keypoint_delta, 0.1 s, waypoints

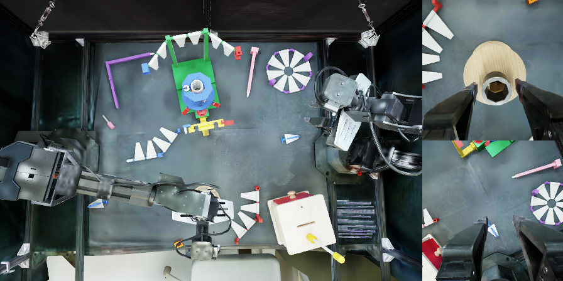R 245 556 117, -48 85 21, 39 -1 92, 30. L -6 719 -136, 0 97 -26, -100 0 -1, 47. Camera 857, 2 100 9, 100 -2 0

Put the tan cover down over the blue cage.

R499500501503500504500500495 L500500501543500499457500499
